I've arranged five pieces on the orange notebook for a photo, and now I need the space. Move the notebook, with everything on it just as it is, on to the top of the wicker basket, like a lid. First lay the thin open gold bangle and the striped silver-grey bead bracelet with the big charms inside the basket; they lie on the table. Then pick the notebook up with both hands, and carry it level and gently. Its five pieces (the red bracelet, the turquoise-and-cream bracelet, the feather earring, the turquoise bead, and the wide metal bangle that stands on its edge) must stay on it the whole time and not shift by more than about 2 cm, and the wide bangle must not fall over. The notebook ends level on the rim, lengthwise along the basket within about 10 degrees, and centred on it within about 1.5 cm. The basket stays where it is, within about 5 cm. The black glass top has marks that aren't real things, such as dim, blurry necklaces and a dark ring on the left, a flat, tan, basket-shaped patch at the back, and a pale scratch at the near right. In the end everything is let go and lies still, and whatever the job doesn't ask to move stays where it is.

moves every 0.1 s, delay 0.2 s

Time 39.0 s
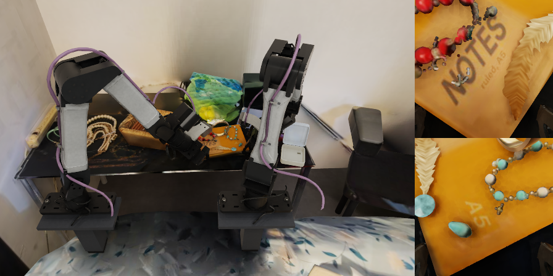C541 R529674439439577519529500596085 L487676431542581541569501427088

R496506497 L498503499
R497503497 L498503499
R497501498 L499503498
R498499498 L499503498
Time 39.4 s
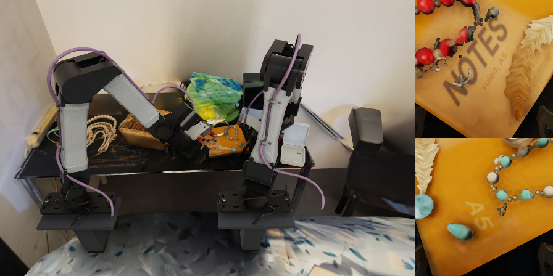C541 R529676438439577518529501596085 L487676432543581541569501427088

R498499498 L499502498
R498499498 L499502499
R499500498 L499501499
hold
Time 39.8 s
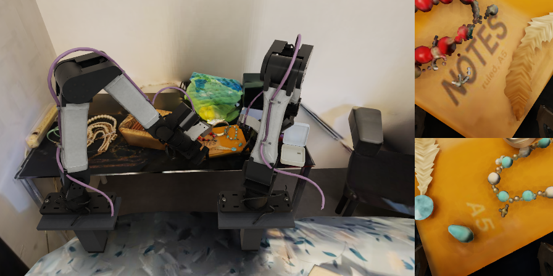C541 R528676438439577518529501596085 L487676431543581540568500427088

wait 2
R498500499 L500500501
R496500499 L501500503
R494500499 L503500504
R493500499 L505499504
R494498499 L507495504501501498500
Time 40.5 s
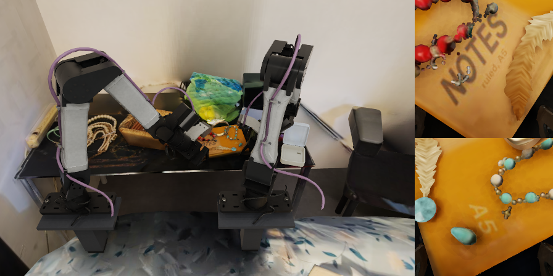C541 R528676438438577517529502596085 L487677431543581540568500427088

R494497498500499501500 L509491504501501496500
R495496497500498502500 L510490504502502495500
R494495496500498503500 L512488505502502494500
R493495497500498503500 L514486506503502494500
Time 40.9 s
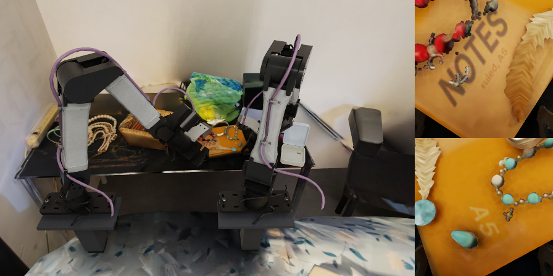C541 R527677438438577518530502595085 L487677431543581540568500427088

R492494497500498503500 L515484507503502493500
R492494497500498503500 L515485507503502493500
R492494497500498503500 L515484507503502493500
R492494497500498503500 L515484507503502493500
R492494497500498503500 L514485507503502493500
R493495497500498503500 L515485507503502493500
R493495497500498503500 L515485506503502493500
R493495497500498503500 L514485506504502493500
R493495497500498503500 L514485506504502493500
R502496501502499500500 L513487506503502494500
R508498504503500498500 L511488505503501495500
R513499506504501497500 L510489504503501495500
R517499508505501495500 L510490504503501496500
R517499508504501495500 L510490504503501496500
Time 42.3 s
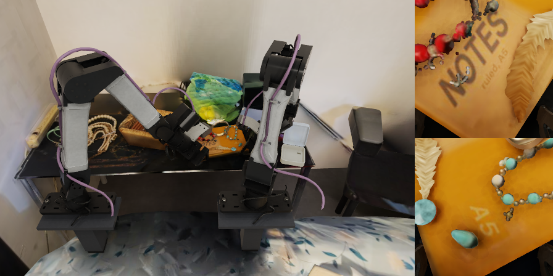C541 R527677438438577518530502595085 L487677431543581539568500427088

R517500509504502495500 L508491504503501496500
R518500511504502494500 L507492504502500497500
R515500509504502495500 L506493504502500497500
R512500507503502496500 L504494503
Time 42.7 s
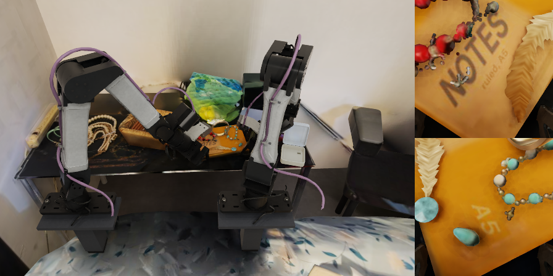C541 R528676438438576518529501596085 L487677432543581539568499427088

R511500507503502496500 L504495503
R509500505502501497500 L504495501501500498500
R507500503501501498500 L504496501
R506499502501501499500 L504496501
R506499502 L503496501
R507499502 L503496501
R507499502 L503496501
R506499502 L504496501
R506499503 L504496500
R506499503 L503497501
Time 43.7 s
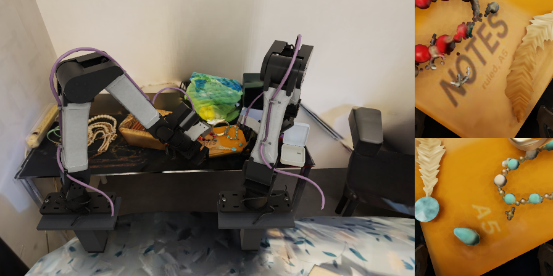C541 R528676438438576518528501596085 L487677432544581539568499427088

R506500503 L503497501
R506500503 L502497502
R505501503 L502497501
R504501503 L501498501
R503501503
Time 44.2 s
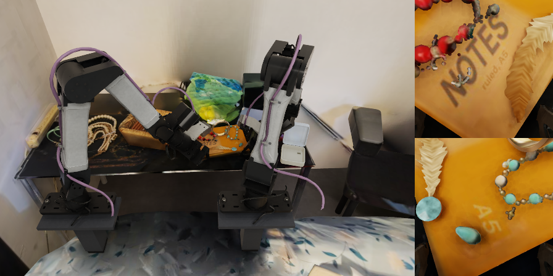C541 R528676437437576518529501596085 L487677432544580540568499427088

R503501503
R503501503
R503501503
R503501502
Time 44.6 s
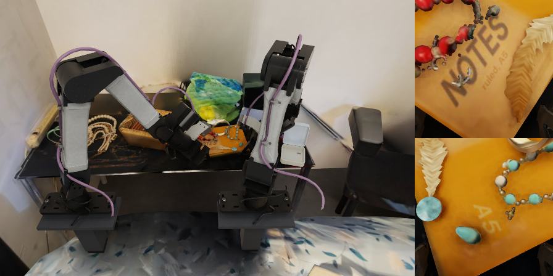C541 R528676438437576518529501596085 L488676432545580540568498427088

R503501502
R502501502
R502501502
R502501502
R502501501
hold
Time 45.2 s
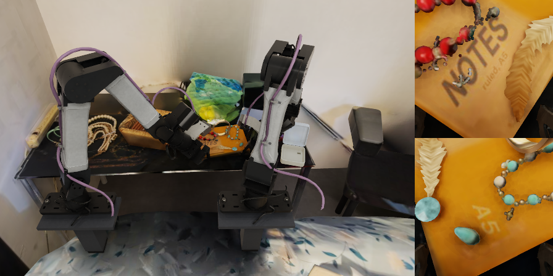C541 R529676438438576519529500596085 L488676432545579540568498427088

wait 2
R499503499498502500500 L494509495497500504500
R497504498496503500500 L490517491495500506500
R497504498496503500500 L490518491495500507500
R494503495495501502500 L489519490495500507500
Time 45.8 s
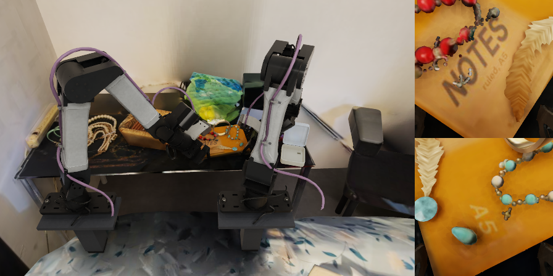C541 R529676438438576519529500596085 L488676432545579540568498427088

R490502492495500503500 L488520490494500507500
R485501489495499505500 L492517491495501506500
R482499486494498507500 L495514493496501504500
R481498484494499508500 L497512494497501503500
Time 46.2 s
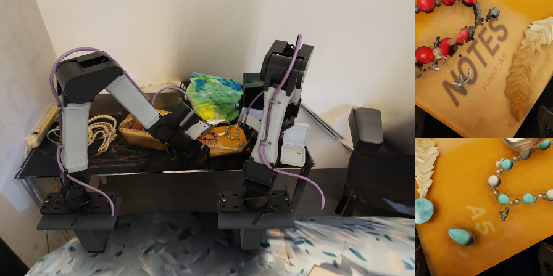C541 R529676439439577519531501595085 L488676432545579540568498427088

R479498483493498509500 L499509495497501502500
R477497481493498510500 L501507495498501502500
R475496480492498511500 L503505496499502501500
R473495478492497512500 L504503497499502500500
R472495477491497512500 L506501498500502499500
R471494477491497513500 L506500498
R471494476491497513500 L506500499
R471494476491497513500 L506500499
R471494476491497513500 L507500499
R471494476491497513500 L507500499
R471494476491497513500 L507499499
R471494477491497513500 L506500499
R471494476491497513500 L506500499
R471494476491497513500 L506499499
R471494476491497513500 L506499499
R467492474490497515494 L513494500501503496491
R464490472489497517494 L520488501502505492491
R461488471489497519495 L527481502503507489494
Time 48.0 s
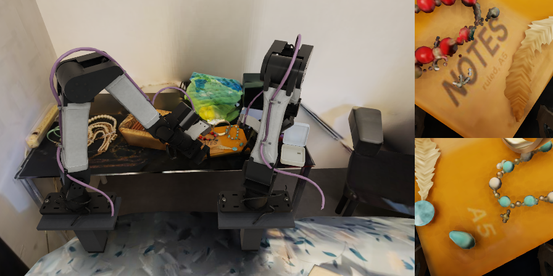C541 R528676439439577519531501595085 L488676432545580540568499427087

R459486470489496520500 L534475501504508485500
R458486469489496520500 L535474502504509485500
R458485471489496520500 L535472503504508485500
R458483472490496521507 L536469503505508484500
R459481474492496521500 L537465504505508484500
R460478477494496521500 L537460505506508484500
R460475478495496521500 L539457506507508483500
R461473480495496521500 L540453507508508482500
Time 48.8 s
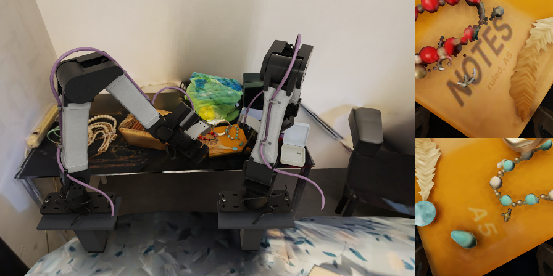C541 R528676439439577519531502595083 L487676433544580541569500427081

R462472480495496521500 L540451507508508482500
R462472480495496521500 L540449506508508482500
R462473480495496521500 L540449506508508482500
R462474479495496521500 L540448506508507481500
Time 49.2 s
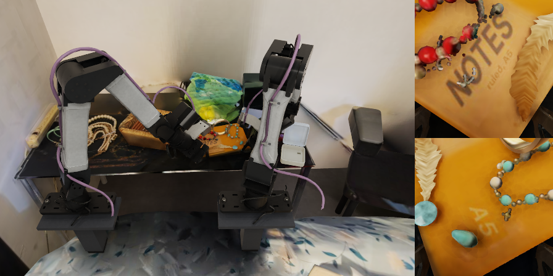C541 R529674439439577519531500595082 L487676433543580541569500427081

R462476480494496521500 L540449507508507481500
R462478480494496521500 L540450507508507481500
R463479480495496521500 L540450507508507481500
R463479480495496521500 L540451507508507481500
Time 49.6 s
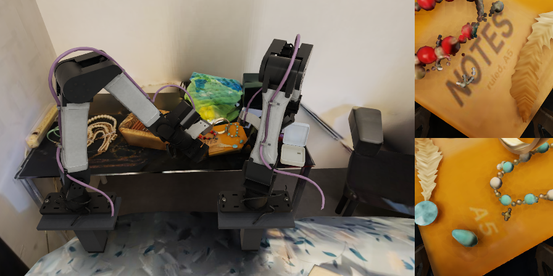C541 R529673439439577519531501595082 L487675433543581540569500427081

R463480480495496521500 L540450507509507481500
R463480480495496521500 L540451507509507480500
R463480481495496521500 L540450507509507480500
R463480481495496521500 L540450507509507480500
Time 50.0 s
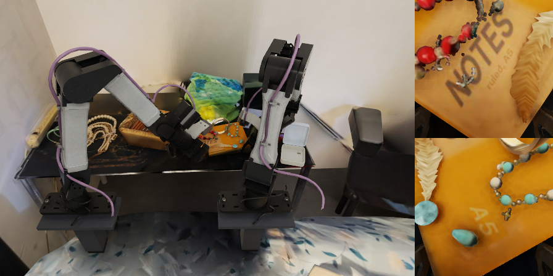C541 R528673439439577519531501595082 L487675433543581540569500427081

R466479481496497520500 L538450507508507481500
R470479482496497519500 L535450506508506482500
R470474480496497519500 L537444504508506481500
R470469480496497519500 L538438504508506480500
R470463481497497519500 L538432504508506480500
R469467482497497519500 L537437505508506480500
R468466482496497520500 L537435504507506480500
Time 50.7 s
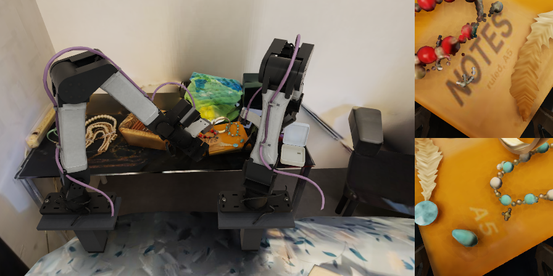C541 R529670438438577519531502595082 L488672432544581540568499427080

R467463481496496520500 L536434503507507481500
R466456482495496520500 L535429502507507482500
R466461482496496520500 L535434503507506481500
R466459482496497520500 L534433503507507482500
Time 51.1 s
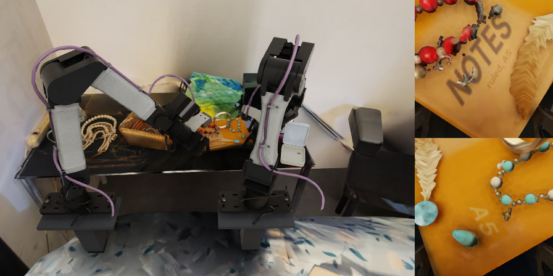C541 R530665438438576519531501595082 L488666432545580540568499427080

R465458481495497521500 L534433502507507482500
R463453481494497521500 L533430502506507482500
R462449482494497521500 L531428502506507482500
R459450482494497521500 L529430501506508482500
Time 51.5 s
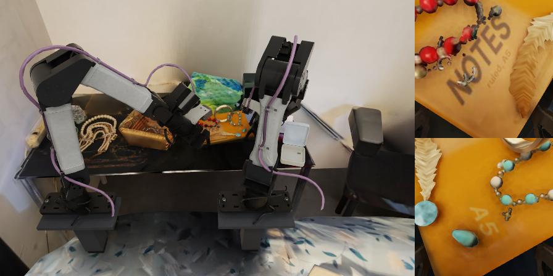C541 R530658438439576520531500595082 L489658432545579540568498427080

R457451482494497521500 L528433501506509482500
R455457485495496521500 L520444499504509484500
R453461487497496521500 L514455497503510486500
R449467486496496521500 L510460497503510487500
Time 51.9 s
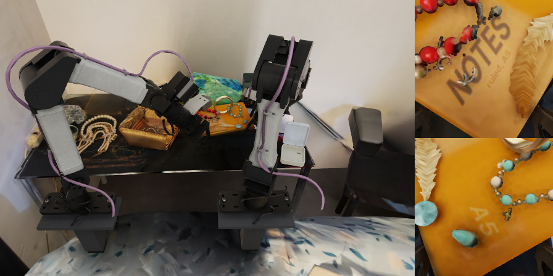C541 R530649438439577520531499595082 L488650432546579541568498427080

R446471485496496522500 L509463499504509487500
R443473486496496522500 L505466500504509486500
R441476488496495522500 L503470501505509486500
R439480488497495521500 L500473502505510486500
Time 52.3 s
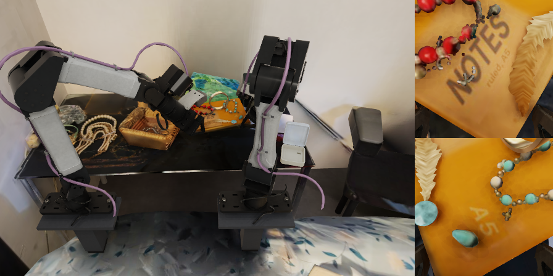C541 R525646439439577519530500595082 L484646432546580539567497426080

R439482488497494520500 L499474502506510486500
R439483489497494519500 L498475503506511486500
R439483490498494518500 L497475503506511486500
R438483491498493517500 L496476503506512486500
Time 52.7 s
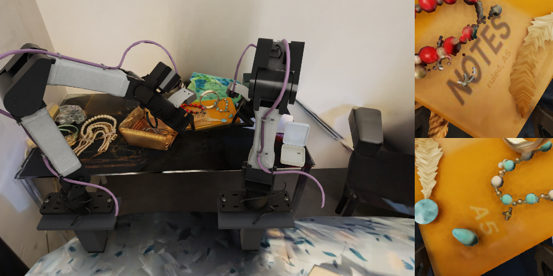C541 R517645440439577518529501596081 L476646433545581538568496427080

R437483491499493517500 L495477502506512487500
R437482493500493517500 L495477500506514487500
R437482493500492517500 L494478500506515487500
R436481493501493516500 L494479499506516486500
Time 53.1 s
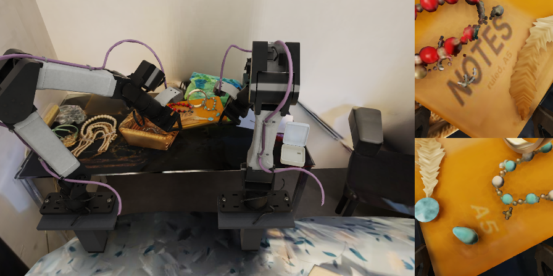C541 R506645441438576517528501596081 L465646435545581538569496428080

R436480494502493516500 L494481499505517486500
R436479493503494516500 L495483499504519486500
R435478494504494516500 L496484500504520486500
R435478495505494516500 L496483501504521486500
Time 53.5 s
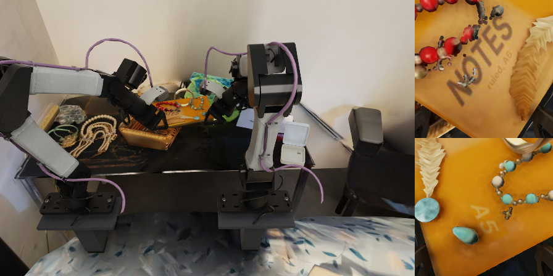C541 R494645443438576518530502595081 L452646438546581536567495426080

R434478495505494516500 L497482500505521485500
R435480495505494517500 L499484498504522485500
R435481496506495517500 L501486496503522484500
R437481497506495517500 L503487495502523483500
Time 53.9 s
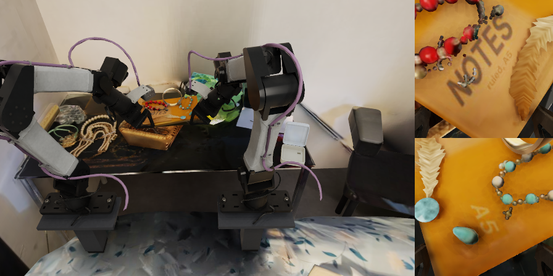C541 R484645444439576521535501594081 L443647440547581534564495423080

R438479499507495517500 L506487494501522483500
R446476501508493517500 L514484492502520483500
R448475501509493517500 L517485490501519482500
R449475500510493517500 L519486488500519482500
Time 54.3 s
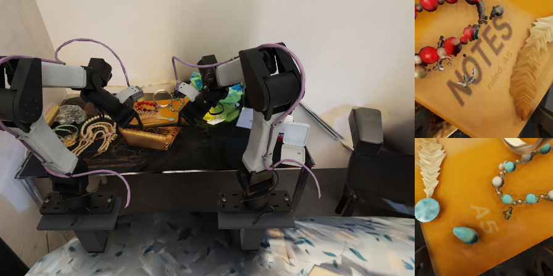C541 R475647443441576525541502591081 L434649443550581530558494419080

R449474501511492517500 L520487486498518481500
R450473502511492517500 L521487484497517481500
R451471502512491517500 L523487483497516481500
R451470503512491518500 L523487482496516480500
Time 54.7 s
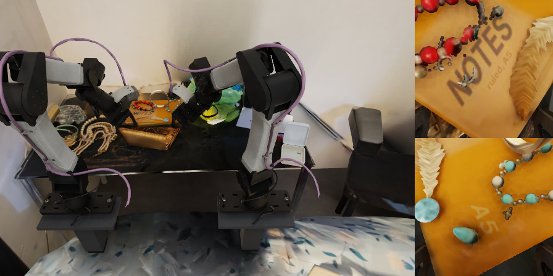C541 R471649443443577528548503588081 L429649445552581528553496415080

R453469503513490518500 L526487480495515480500
R453467504513491518500 L527488479494514480500
R453465504514491519500 L527489478494514480500
R454464504515491519500 L528490477493514480500
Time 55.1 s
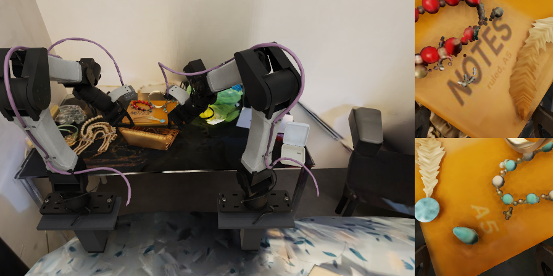C541 R469650443444577530551504586081 L427650447553581527549497413080

R455463505515491519500 L529491476492514480500
R456462505515490519500 L530490475492513480500
R456460507516490519500 L530489474492512480500
R456459507516489520500 L530488473492510480500
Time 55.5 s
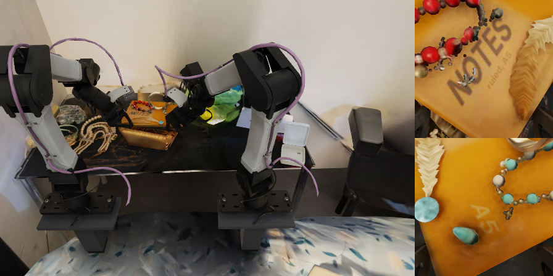C541 R468651442446578531555504584081 L427651448554581525545497411080

R457458508517488520500 L530488473491510480500
R457457509517487520500 L530488473490509480500
R457456509517487519500 L530488472490509480500
R457455509518487519500 L529488472490508480500
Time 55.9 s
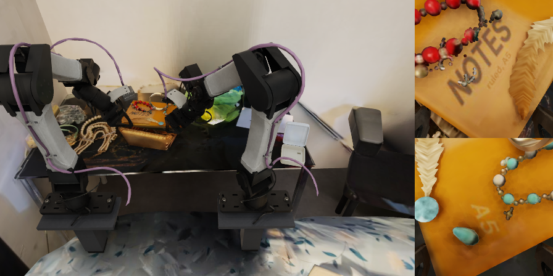C541 R468652441446578532556505583081 L427651449555580524543498410080

R456455509518487520500 L529489471490508480500
R457455509517487520500 L529489471490508480500
R457455509517487520500 L529489471490508480500
R457455509518487520500 L529489471490508480500
R455456509517487519500 L529489472490509480500
R454457509517488519500 L529489472490509479500
R452458510518490518500 L527492474490510479500
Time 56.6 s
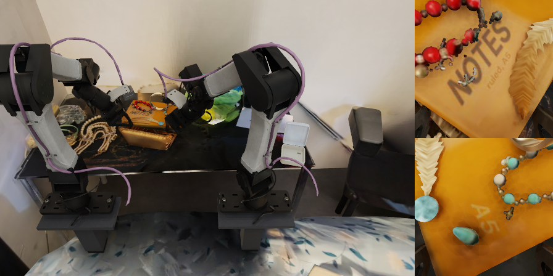C541 R468652441447578532557505582081 L427650449555580524542498409080

R451459510518492518500 L525494476490511478500
R450461511518494518500 L523496478491512478500
R449462512517495518500 L522497479491512478500
R449464513517496518500 L521497480492511479500
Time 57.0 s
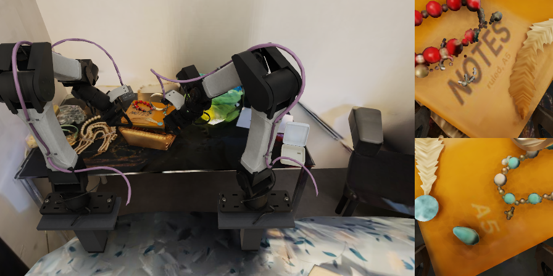C541 R467653441449579534559503581081 L426651450558578523540498408080

R449464513517496518500 L521498481493511479500
R450464514517495518500 L522499478492509480500
R452465514517494518500 L523500474491508480500
R454465514516493519500 L525499472490507481500
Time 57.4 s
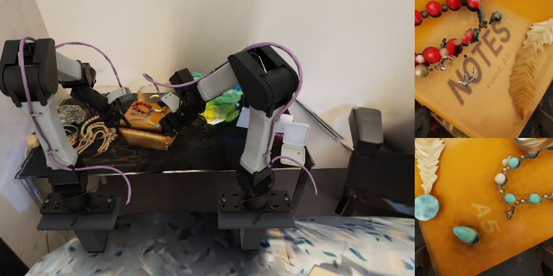C541 R465655441454580538563500578081 L425655452561576521534498406080

R455464514516492520500 L525499470489506481500
R456463513516491520500 L526499468488505481500
R456463513516491520500 L526499466487504481500
R458468510514490518500 L525501463484504482500
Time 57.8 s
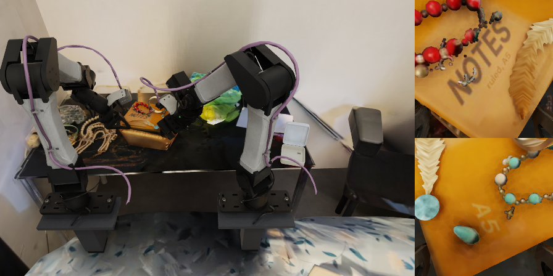C541 R464657441455580540565498576081 L424657454562575521531501405080

R460472508512490517500 L525502461483504483500
R461475506511490516500 L525503459482504484500
R462476505510490516500 L525503459482504484500
R464478505509490515500 L523504459481503485500
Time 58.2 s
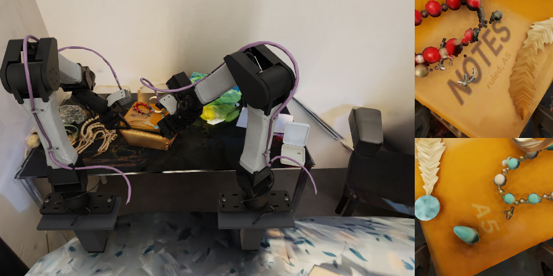C541 R464657441455579541565498576081 L424657454563575522531501405080

R466480504508491514500 L522505459481503485500
R467483503508491513500 L521506459481503486500
R469485502507492512500 L520507459481502487500
R470486502506492511500 L520508459481502487500
R470486502506492511500 L520508459481502487500
R470486502507492511500 L520508459481502487500
R470486502506492512500 L520508459481502487500
R470486502506492512500 L520508459481502487500
R470486502506492512500 L520508459481502487500
R470486502506491512500 L520508459481502487500
R470486502506491512500 L520508459481502487500
R470486502506492512500 L520508459481502487500
R475489501505493509514 L517507461481502489500
R480491500504494507500 L514507463482501490500
R485494499503495505496 L511507465483500492500
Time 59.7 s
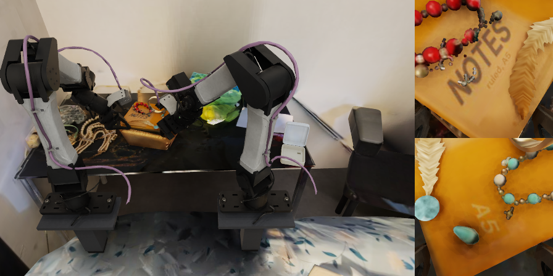C541 R464657441455579541566498575082 L424657454563575522531502405080

R490497499501497503494 L508507467484499493500
R493499498501498502504 L505508469484499495509
R496502497500498501508 L503508470485498496509
R502498494 L496505468485498496506
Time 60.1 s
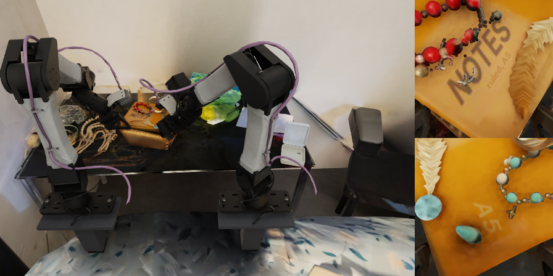C541 R463657441455579541565498576084 L424657454563574522531502405082

R507495491 L488502467485498497500
R512488487 L483495465485498497500
R515483486 L479488466486498497500
R516472486 L481473472490499498500
